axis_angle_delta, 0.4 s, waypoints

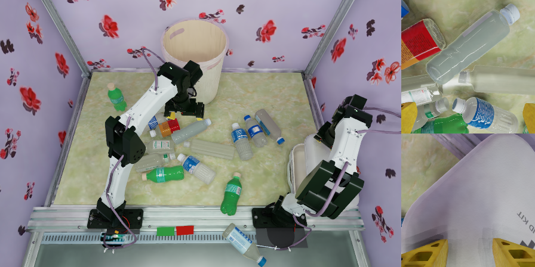R 228 -476 165, 14 -22 -97, -75 -66 4, 37. L 345 44 172, 3 -10 -99, -11 -99 10, 90. Camera -165 0 946, 49 -1 -87, -1 -100 1

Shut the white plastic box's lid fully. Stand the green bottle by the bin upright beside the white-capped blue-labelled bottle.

right position: 1.9 4.1 -3.5; rotation: 0.08 -0.82 -0.56 3.5; gripper: 3.6
left position: 3.4 -6.6 -5.1; rotation: 0.28 -0.29 -0.92 43.0
